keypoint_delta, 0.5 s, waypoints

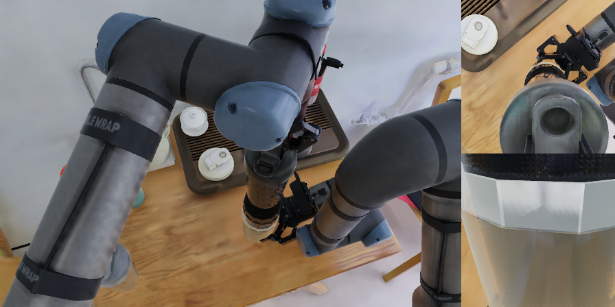R 68 980 335, -89 34 -29, -31 0 95, 78. L 74 575 338, 0 100 -1, 93 0 -37, 34. Camera 1007, 0 87 50, 100 0 0

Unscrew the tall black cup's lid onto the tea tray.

R500500500488500539512500462 L500576501468500513531500487
